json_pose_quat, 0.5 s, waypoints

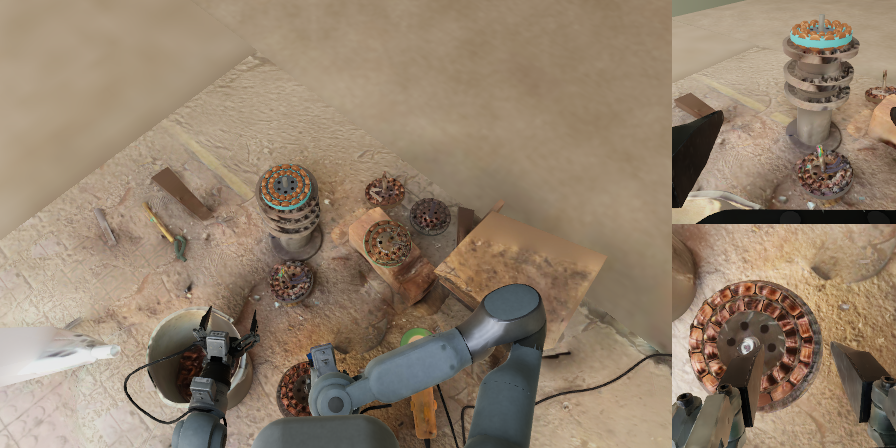R 275 12 305, 30 7 -95, 19 -98 -1, 46. L 424 217 390, 96 -13 -24, -13 -99 0, 101. Camera 38 -19 1558, 45 -1 -89, -4 -100 -1
{"right": {"position": [0.275, 0.012, 0.305], "rotation": [0.021, -0.983, -0.093, -0.156], "gripper": 0.046}, "left": {"position": [0.424, 0.217, 0.390], "rotation": [0.041, 0.786, -0.051, 0.615], "gripper": 0.101}}

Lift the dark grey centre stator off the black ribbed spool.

{"right": {"position": [0.276, 0.055, 0.313], "rotation": [0.011, -0.989, -0.085, -0.117], "gripper": 0.038}}
